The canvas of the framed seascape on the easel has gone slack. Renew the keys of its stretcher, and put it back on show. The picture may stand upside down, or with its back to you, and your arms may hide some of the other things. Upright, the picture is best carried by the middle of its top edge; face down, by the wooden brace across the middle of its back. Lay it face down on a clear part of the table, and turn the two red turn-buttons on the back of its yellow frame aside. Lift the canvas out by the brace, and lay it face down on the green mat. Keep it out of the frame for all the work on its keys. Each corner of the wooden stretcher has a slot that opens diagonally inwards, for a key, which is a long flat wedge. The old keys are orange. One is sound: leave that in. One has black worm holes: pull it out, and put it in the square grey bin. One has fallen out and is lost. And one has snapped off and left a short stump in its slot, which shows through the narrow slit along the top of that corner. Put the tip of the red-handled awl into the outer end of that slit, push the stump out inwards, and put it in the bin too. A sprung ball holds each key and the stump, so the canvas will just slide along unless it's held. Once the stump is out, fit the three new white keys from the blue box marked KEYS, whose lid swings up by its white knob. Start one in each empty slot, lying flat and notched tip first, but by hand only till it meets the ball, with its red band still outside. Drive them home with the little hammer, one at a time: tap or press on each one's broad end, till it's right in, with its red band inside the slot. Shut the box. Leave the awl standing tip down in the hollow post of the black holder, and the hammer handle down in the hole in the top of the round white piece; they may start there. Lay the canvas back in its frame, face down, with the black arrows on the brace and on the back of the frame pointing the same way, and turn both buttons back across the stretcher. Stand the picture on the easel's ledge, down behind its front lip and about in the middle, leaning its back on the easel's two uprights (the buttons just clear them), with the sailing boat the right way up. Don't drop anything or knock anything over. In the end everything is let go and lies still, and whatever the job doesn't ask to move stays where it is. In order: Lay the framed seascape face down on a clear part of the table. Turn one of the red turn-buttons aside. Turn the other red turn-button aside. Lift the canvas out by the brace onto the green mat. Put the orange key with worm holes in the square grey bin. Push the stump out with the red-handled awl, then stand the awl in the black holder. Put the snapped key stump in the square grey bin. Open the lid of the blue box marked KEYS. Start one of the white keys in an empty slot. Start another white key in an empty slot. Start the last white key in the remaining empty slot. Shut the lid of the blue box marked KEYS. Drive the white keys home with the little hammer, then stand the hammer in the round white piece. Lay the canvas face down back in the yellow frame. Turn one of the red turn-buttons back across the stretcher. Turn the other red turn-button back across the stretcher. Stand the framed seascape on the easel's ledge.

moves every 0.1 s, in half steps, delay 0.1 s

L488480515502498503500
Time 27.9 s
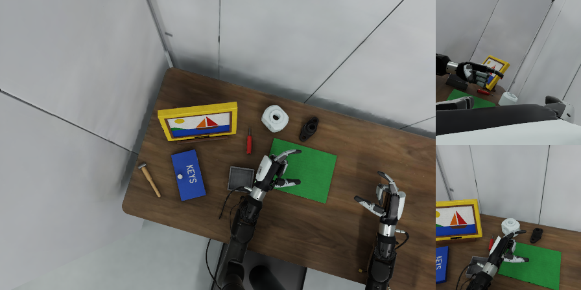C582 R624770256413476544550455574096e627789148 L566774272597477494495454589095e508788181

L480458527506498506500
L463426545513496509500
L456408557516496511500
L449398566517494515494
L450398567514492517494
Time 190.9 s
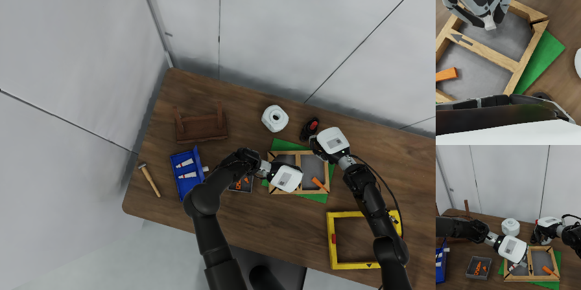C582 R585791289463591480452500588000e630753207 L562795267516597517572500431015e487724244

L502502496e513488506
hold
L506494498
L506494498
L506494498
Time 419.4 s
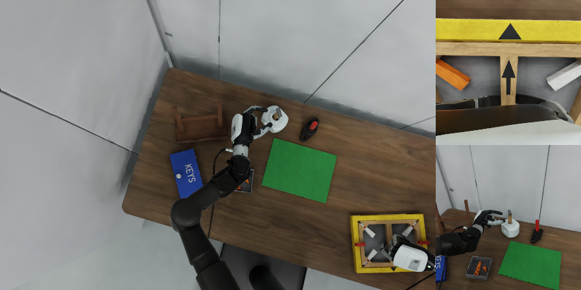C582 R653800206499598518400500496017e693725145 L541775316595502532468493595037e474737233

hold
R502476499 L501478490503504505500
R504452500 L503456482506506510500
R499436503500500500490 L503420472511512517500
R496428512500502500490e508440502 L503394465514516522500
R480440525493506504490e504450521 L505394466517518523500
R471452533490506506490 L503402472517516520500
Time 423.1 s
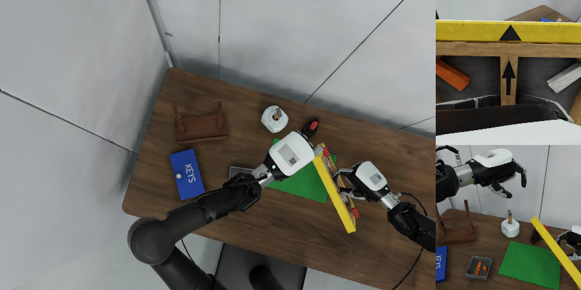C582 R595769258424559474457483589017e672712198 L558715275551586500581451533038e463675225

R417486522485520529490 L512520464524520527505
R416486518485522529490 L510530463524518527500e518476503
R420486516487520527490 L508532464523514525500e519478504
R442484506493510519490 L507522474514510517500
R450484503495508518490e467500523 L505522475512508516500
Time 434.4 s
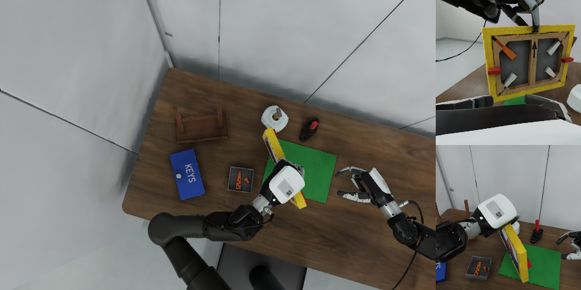C582 R599762257402519494493496600044e675710194 L548744269515591539589471534025e461738223

R576518463496502498508 L472514497500476493490
R573516465496500498506e543508437 L473514498498476494490
R576518466496502498508e542512433 L474510500498476494490e536570475
R578516467497504499508 L474508500500474493490e543570475
R577516468497504499505 L478508500502476492490
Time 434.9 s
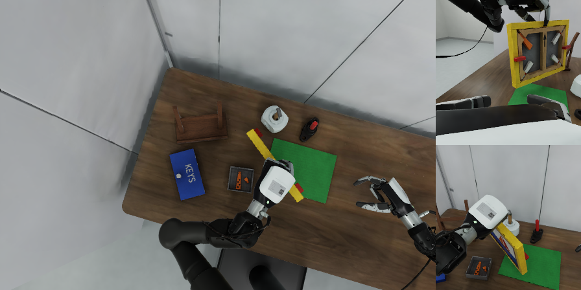C582 R614764249402520493492497600052e684710181 L540744271510589545578464552025e467752218

R576516466496504498505 L480510499500476493490
R577516465496504498505 L477508501501472494490
R568516469e522516438 L481506500501478494490e560562476
R558516475e519522445 L482506502501476494490e588582463
R550514478 L471506507502466492490
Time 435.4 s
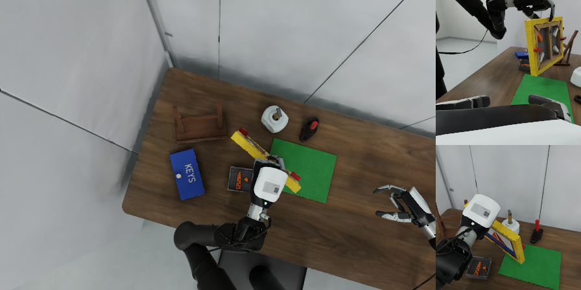C582 R629764242402520493493497600054e690710169 L533743273503586552562458566025e478764214

R532514484 L468506509502462489490
R516512492 L474510507501462490490
R504510495e503518486 L475508509499462491490e614540470
R501508494e504522483 L476506511499464491490e606526477
R504510495 L471502521499464491490
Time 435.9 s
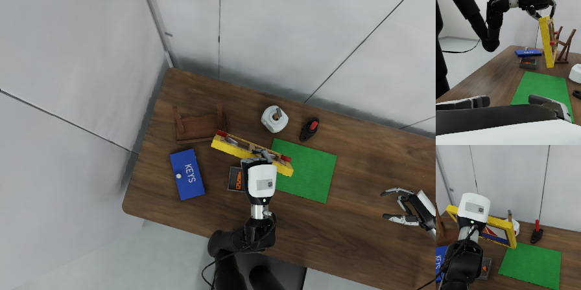C582 R634765241402520494494497600054e692712163 L523742276488583555534451581025e503778207

R504512495 L466498529497464492490
R504510495 L461498539489470498490e567482531
R502510496 L454496546483472496490e566472541
R504510495e501518487 L469496534486482497490
R504510495e502520485 L472494537486484497490
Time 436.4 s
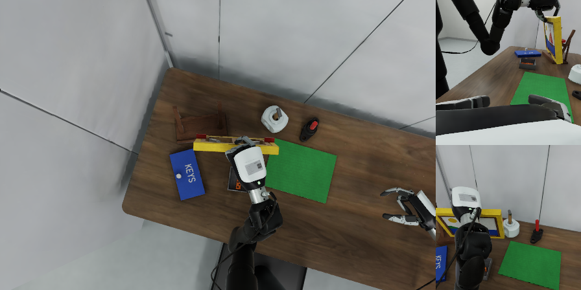C582 R634765241402520495494497600054e692714162 L511742284477587544507457590025e519776211

R504510495 L461496544481482500490e539460546
R503512493 L466496536484486501490e541466538
R503512493 L474490531487490499490
R502510496 L479490530488492500490
R502510496 L476492530488490500490
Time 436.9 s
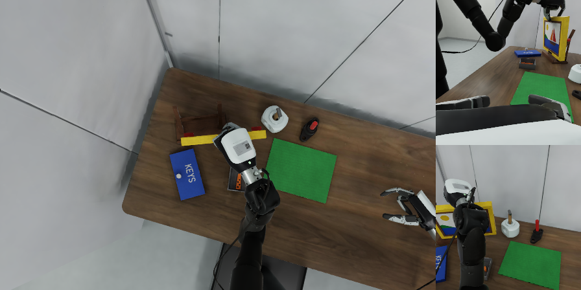C582 R634765241402520495494497600054e692716160 L502742292473592529494468595025e526769219

R502510496e501516490 L475492523489490502490e520470528
R502510496e501518487 L482492516491494501490e524476518
R502510496 L494494516494498499490
R501512494 L501494516496500500490
R501510494 L497494514497498502490
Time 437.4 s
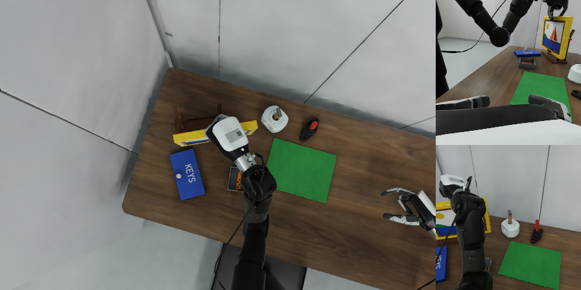C582 R634765241402520495494497600054e692718159 L496742297472594520487476596025e528764225

R501510494 L493494512497498502490
R501510494 L490492511497496502490
R501510494 L489492512495496503490e509484513
R501510494e499516491 L494494509e513488509
R501510494e499516491 L503494505
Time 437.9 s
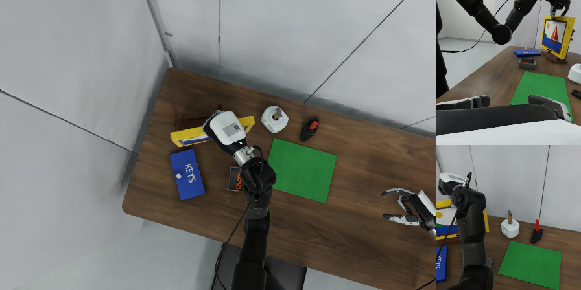C582 R634765241402520495494497600054e692718159 L494741299470594515483479596025e528761227

R501508497 L508496502
R501508497 L508496502
R501506497 L507496503
R499506498 L506496501
R499506498 L506496501
R501506497 L506496501
R501506497 L506496501
R501506497 L506496501
R501506497 L506496501
R499506498 L506496501
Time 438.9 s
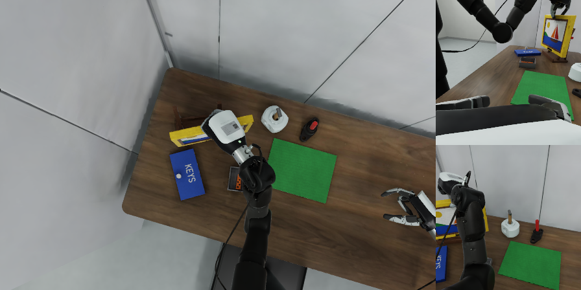C582 R635765240402520495495497600054e693720157 L493741299470594515483480596025e529760228

R499506498 L504498500
hold
hold
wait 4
L488504515494502499490
L474508531486502497490
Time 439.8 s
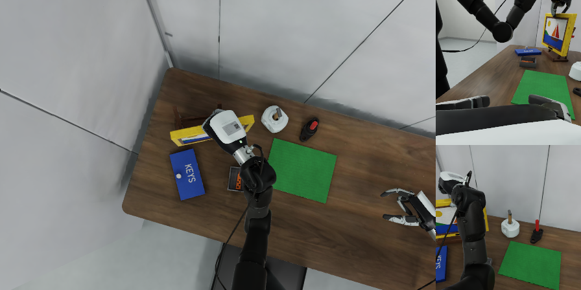C582 R635766240402520495494498600054e692720157 L494741300470594515485480597025e529760228

L463508543482502497490
L454504546479502497490
L455504545482504497490
L460502542485504498490
L467502533489504498490
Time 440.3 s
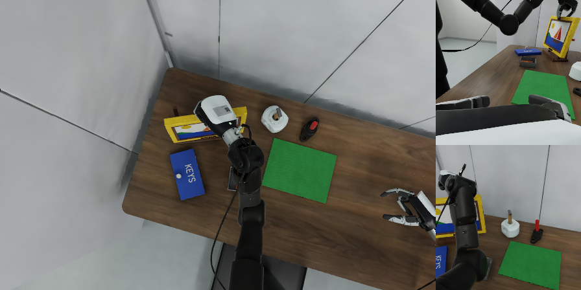C582 R635766240402520495494498600054e692720157 L488745309473596501489496599025e523753235

L475506528491504496490
L479508523493504497490
L482510521494506499490
L489514512e471498502
L492520503497500499490e473508496
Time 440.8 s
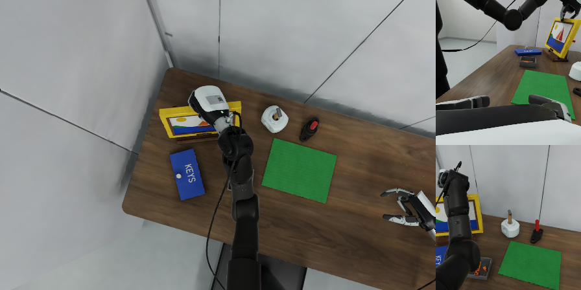C582 R635766240402520495494498600054e692720157 L484747315474597496495502600025e518748238

L493526497
L494530494497500499490
L494528494
L497524495496500498490
L498516497
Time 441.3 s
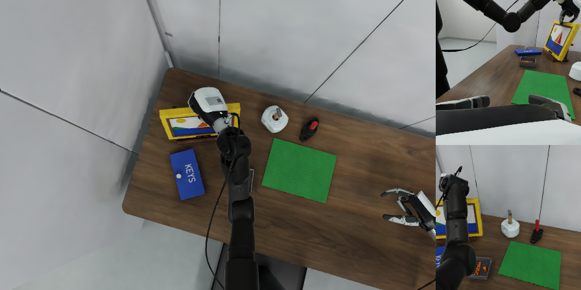C582 R635766240402520495494498600054e692720157 L484752315474597495496504600025e515751237

L496514498496500498490e480504499
L493516500494498499490e477500501
L486514504491496501490
L487508509488496500490
L491506508490498499490
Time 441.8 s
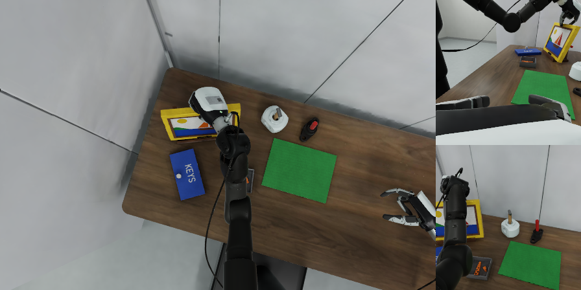C582 R635766240402520495494498600054e692720157 L484754316475597492496507600025e513751237

L490506504494498499490
L492506498
L493506497
L491506496
L492506498
L491506496
L491506496
L492506495
L493506497
L491506496
L492506495
L493506497
L491506496
L493506497497498499514
L492506495
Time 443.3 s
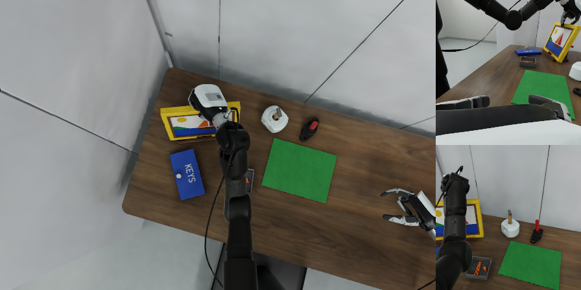C582 R635766240402520495494498600055e692720157 L484754317476596490496509599025e513748239

L491506496
L493506497497498499494
L491506496498498501493
L491506496
L493506497
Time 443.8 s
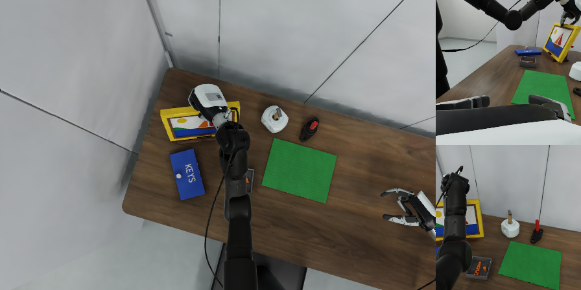C582 R635766240402520495494498600055e692720157 L484754317476596490496509599027e513748239

L493506497
L493506497
L498506497497498499526
L505504497497498499526
L502506496497498499515
L501506497497498499505
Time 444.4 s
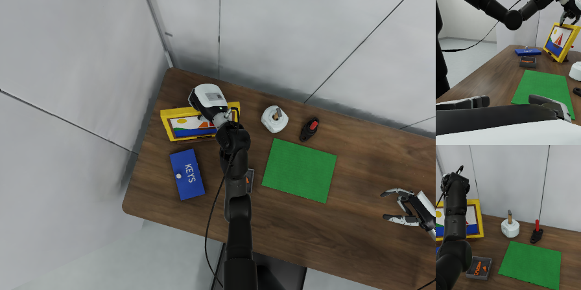C582 R635766240402520495494498600055e692720157 L484754317475596490496509600042e513748239

L497508495
L497508495
L497508495
L497510495
L497510495
L497508495
L498506497
L499504498
L499504498
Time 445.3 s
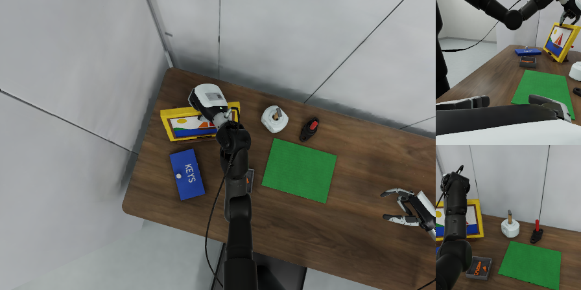C582 R635766240402520495494498600055e692720157 L484754317475596490496509599043e513747239

L499504498
hold
L499478498
L497452499
L503434501504500500500
L507428500507500500500
L510446482518500503506
L510464463528502503506
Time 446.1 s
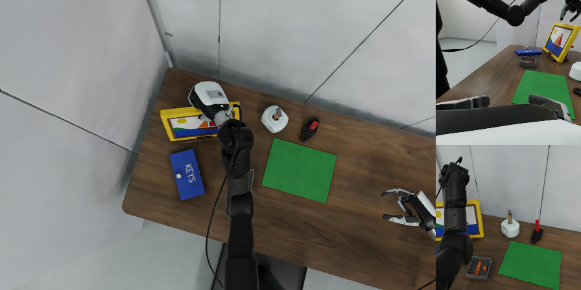C582 R635766240402520495494498600055e692720157 L484744316475596491494508600044e514745240

L509482444535502503507
L511498436538502504506
L509502432541500505507
L508502435538500504506
L507506455524502504505e487556449
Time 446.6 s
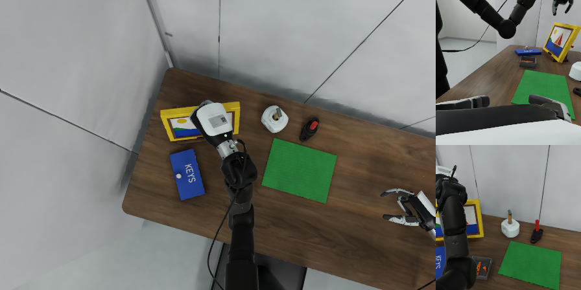C582 R635766240402520495494498600055e692720157 L486737303472594522494476597049e516759231

L507506462519502504506e484546456
L506500465521502503506
L503496465521502503500
L505500471517502504500
L504502476514500503505
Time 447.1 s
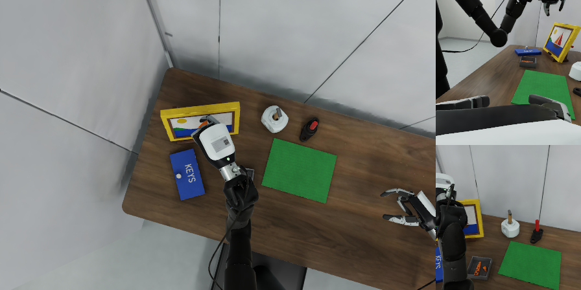C582 R635766240402520495494498600055e692720157 L487737295470587538496459591052e514770220

L504502481513500501505
L505500482510502501500
L504500483510502501500
L504498483511502502500
L504500483508500502500
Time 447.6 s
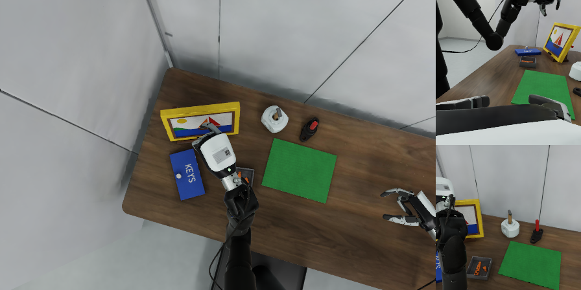C582 R635766240402520495494498600055e692720157 L488736290469583547496450586053e514774215

L504500491
L503500498
L503498501
hold
hold
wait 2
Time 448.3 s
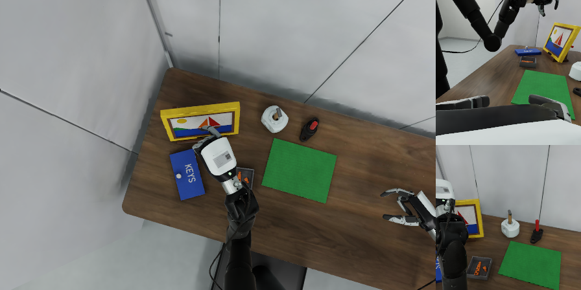C582 R635766240402520495494498600055e692720157 L488736289469582549496448585053e515776213

hold
hold
hold
hold
hold
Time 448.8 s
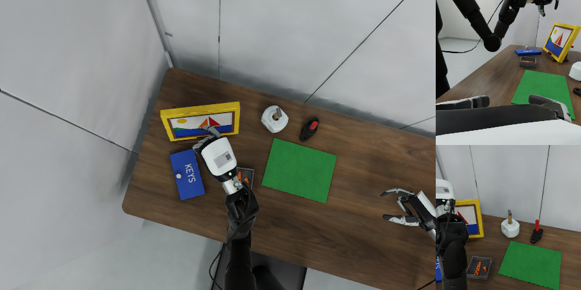C582 R635766240402520495494498600055e692720157 L488736289469581549496448585053e515776212

hold
hold
hold
hold
hold
